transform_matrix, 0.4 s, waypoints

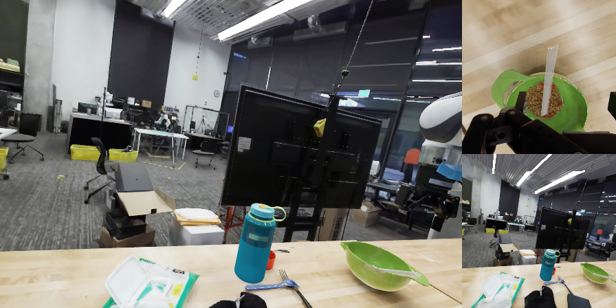R 480 -249 249, -1 4 -100, 45 89 3, 88. Camera 201 499 419, 88 -45 -12, -43 -88 19
matrix: -0.893 0.450 -0.012 0.480 0.449 0.893 0.036 -0.249 0.027 0.026 -0.999 0.249; gripper: 0.088

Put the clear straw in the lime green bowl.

matrix: -0.892 0.452 -0.004 0.479 0.452 0.892 0.000 -0.252 0.004 -0.002 -1.000 0.247
